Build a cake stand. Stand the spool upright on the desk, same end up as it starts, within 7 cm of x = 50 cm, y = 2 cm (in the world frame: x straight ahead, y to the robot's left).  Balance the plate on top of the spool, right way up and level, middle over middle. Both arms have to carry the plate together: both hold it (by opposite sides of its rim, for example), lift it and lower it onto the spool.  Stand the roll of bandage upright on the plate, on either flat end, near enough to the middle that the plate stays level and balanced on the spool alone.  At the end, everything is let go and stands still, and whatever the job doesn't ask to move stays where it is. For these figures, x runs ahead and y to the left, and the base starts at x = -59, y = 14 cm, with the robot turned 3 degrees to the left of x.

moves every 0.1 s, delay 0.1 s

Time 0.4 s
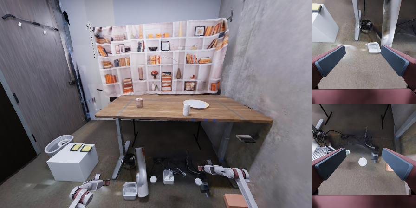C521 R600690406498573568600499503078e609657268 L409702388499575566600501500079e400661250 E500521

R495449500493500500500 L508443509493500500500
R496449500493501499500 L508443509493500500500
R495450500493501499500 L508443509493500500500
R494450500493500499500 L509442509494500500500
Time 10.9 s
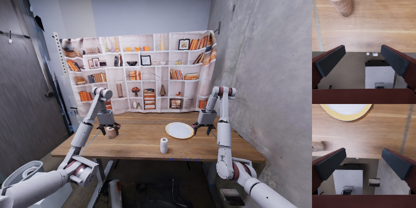C521 R574612401499598521600501501078e573600330 L426612401501598521600500499079e411602333 E500521

B516488499
B516488499
B516488499
B516488499
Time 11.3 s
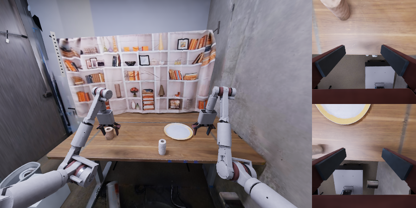C520 R573612397499598521600501502078e573601327 L425613396500598521600500500079e411602328 E500521

B516488499
B516488498
B516488498
B516488499
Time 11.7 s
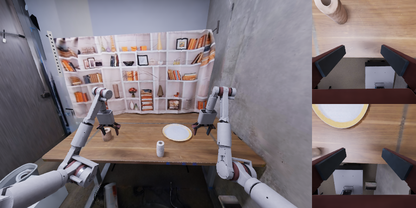C519 R576608401499598521600501502078e575597330 L427609400500598521600500500079e413598332 E500521

B516488499
B516488499
B516488499
B516488499
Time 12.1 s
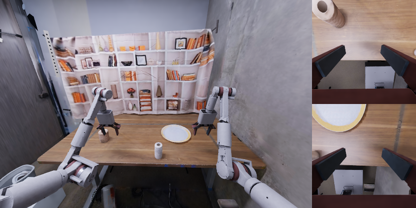C520 R577609401499598521600501501078e576597330 L428609402501598521600500499079e413599334 E500521

B516488498
B516488499
B516488499
B515488499
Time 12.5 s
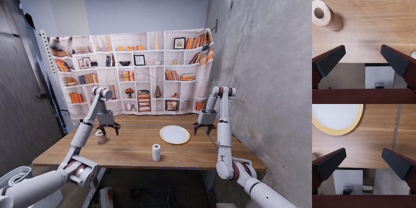C521 R575609399499598521600501501078e574597329 L427610400501598521600500499079e411599332 E500521

B515488499
B515488498
B516489499
B516489499
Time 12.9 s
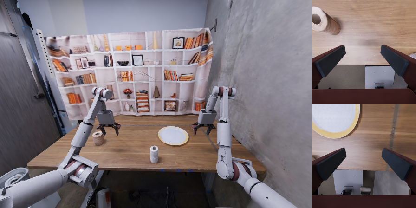C520 R574610404499598521600501501078e573598333 L426610404501598521600500499079e411600336 E500521

B516488499
B516488499
B516488498
B516488498
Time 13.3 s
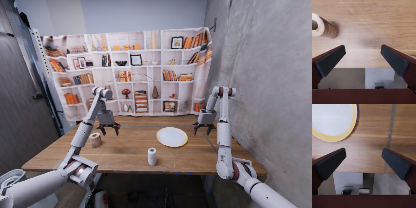C520 R573613398499598521600501501078e572602328 L424614399501598521600500499079e409603331 E500521

B516488499
B516488499
B516488499
B516488499
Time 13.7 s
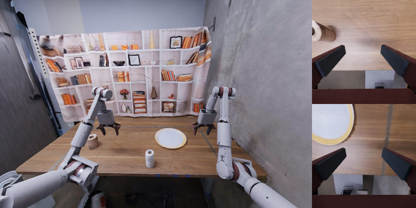C521 R579612400499598521600501501078e578601329 L430613400501598521600500500079e415602331 E500521

B512491499
B508494499
B504497499
hold
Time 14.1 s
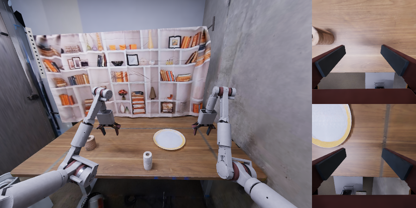C520 R574611397499598521600501500078e573599327 L426611399501598521600500498079e410601331 E500521

hold
hold
E500606
E500606
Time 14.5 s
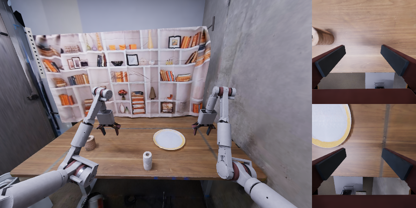C520 R574611397499598521600501500078e573599327 L426611399501598521600500499079e410601331 E500523

E500563
E500515
hold
hold
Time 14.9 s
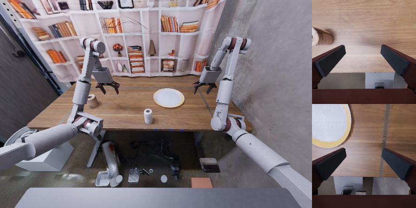C542 R574607396499598521600501501078e573596326 L425608397501598521600500499079e411598328 E500542

L506501498500501501500e503502499
L523506492503503504500e510511495
L545511484507506506500e519522489
L566516472509510505500e527530483
L580516460511513502500e531534478
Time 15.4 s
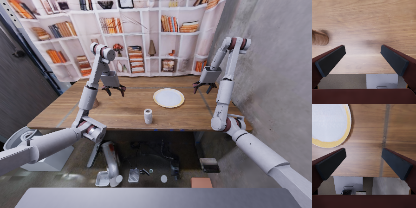C542 R574607396499598521600501501078e573596326 L435610394496596526600505496079e415602326 E500542

L586513449511514499500e534534474
L585509441510515495500e534531472
L574504441508514493500e530526473
L556500449506511493500e524519477
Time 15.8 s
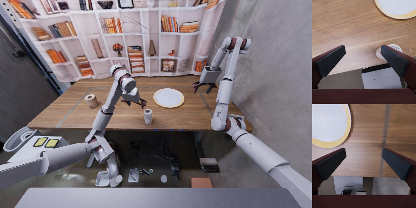C542 R574607396499598521600501501078e573596326 L473615371507590543597505476079e429616315 E500542

L534498467504507495500e515512485
L513499487501503498500e506505494
L503500497
hold
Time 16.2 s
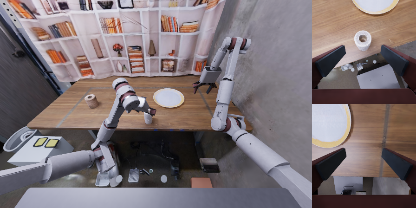C542 R574607396499598521600501501078e573596326 L485615359515587546594501467079e435621310 E500542

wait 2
L500505503
L501509506
L501511506e482501505
L501510506e479499507
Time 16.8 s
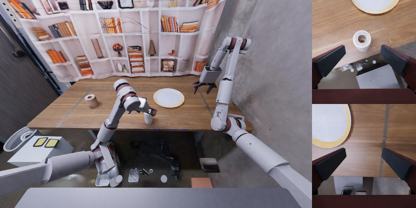C542 R574607396499598521600501501078e573596326 L486618360516588545595500467079e434622309 E500542

L500509506
L500508505
L501507504
L501506503e486498505
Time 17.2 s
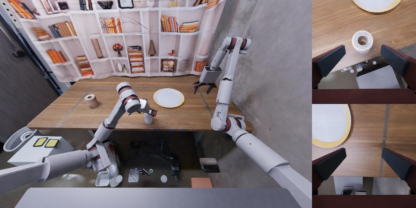C542 R574607396499598521600501501078e573596326 L487621363516587546595500467079e428623311 E500542

L501506503e484497507
L499505504
L499504503
L500504502
